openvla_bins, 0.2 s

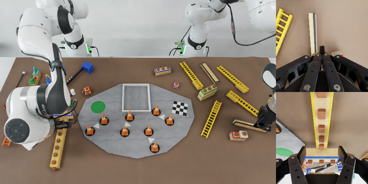R -359 147 896, -5 11 99, -100 2 -6, 72. L 558 158 924, -3 59 81, -27 77 -57, 0. Camera 890, 3 -59 -81

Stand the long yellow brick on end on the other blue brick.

128 128 128 128 128 128 209 128 128 128 128 128 128 0
